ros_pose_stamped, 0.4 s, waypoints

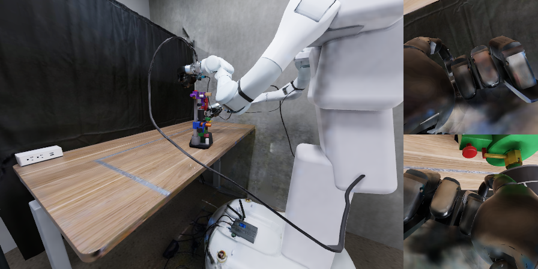R 574 -171 133, 31 56 -76, -95 24 -21, 0, tips -15 -157 236, -17 -163 237, -5 -143 145, 21 -137 143, 37 -147 131. L 652 -3 349, 51 -25 -82, 83 38 41, 0, tips -34 165 220, -38 173 223, -20 155 132, 0 156 130, 15 166 116. Camera 20 779 294, 52 -82 -26, -84 -54 0
right_pose: {position: {x: 0.5736, y: -0.1709, z: 0.1328}, orientation: {x: -0.603, y: 0.720, z: 0.124, w: 0.320}}
right_gripper: {position: 0.0000}
right_thumb: {thumb_x: -0.0148, thumb_y: -0.1572, thumb_z: 0.2361}
right_index: {index_x: -0.0168, index_y: -0.1634, index_z: 0.2369}
right_middle: {middle_x: -0.0051, middle_y: -0.1426, middle_z: 0.1447}
right_ring: {ring_x: 0.0206, ring_y: -0.1375, ring_z: 0.1433}
right_little: {little_x: 0.0367, little_y: -0.1474, little_z: 0.1311}
left_pose: {position: {x: 0.6518, y: -0.0032, z: 0.3489}, orientation: {x: 0.555, y: 0.777, z: 0.052, w: 0.294}}
left_gripper: {position: 0.0000}
left_thumb: {thumb_x: -0.0342, thumb_y: 0.1653, thumb_z: 0.2202}
left_index: {index_x: -0.0376, index_y: 0.1726, index_z: 0.2228}
left_middle: {middle_x: -0.0198, middle_y: 0.1547, middle_z: 0.1324}
left_ring: {ring_x: 0.0002, ring_y: 0.1558, ring_z: 0.1303}
left_little: {little_x: 0.0147, little_y: 0.1659, little_z: 0.1158}

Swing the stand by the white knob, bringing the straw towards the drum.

right_pose: {position: {x: 0.5952, y: -0.1773, z: 0.1180}, orientation: {x: -0.603, y: 0.743, z: 0.144, w: 0.251}}
right_index: {index_x: -0.0170, index_y: -0.1642, index_z: 0.2373}
right_middle: {middle_x: -0.0050, middle_y: -0.1424, middle_z: 0.1449}
right_ring: {ring_x: 0.0205, ring_y: -0.1376, ring_z: 0.1432}
right_little: {little_x: 0.0366, little_y: -0.1475, little_z: 0.1310}
left_pose: {position: {x: 0.6554, y: 0.0461, z: 0.3499}, orientation: {x: 0.542, y: 0.779, z: 0.067, w: 0.309}}
left_thumb: {thumb_x: -0.0342, thumb_y: 0.1654, thumb_z: 0.2202}
left_ring: {ring_x: 0.0002, ring_y: 0.1557, ring_z: 0.1303}
